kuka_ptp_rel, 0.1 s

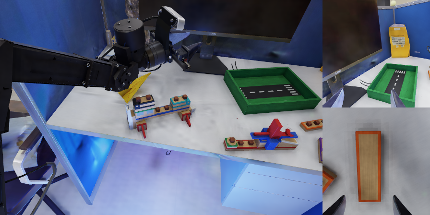R joints -47 130 109 -53 -3 -6, 355 -657 48, 19 -16 -97, -63 -78 0, 54. L joints -33 114 80 41 25 8, 455 -82 285, 52 -85 9, -84 -52 -14, 53. Camera -57 8 536, 71 -2 -71, 0 -100 3

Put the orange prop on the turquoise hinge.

R: PTP_REL {A1 0.00, A2 -0.02, A3 -0.06, A4 0.06, A5 0.00, A6 0.00}
R: GRIP(53.8)
L: GRIP(53.7)
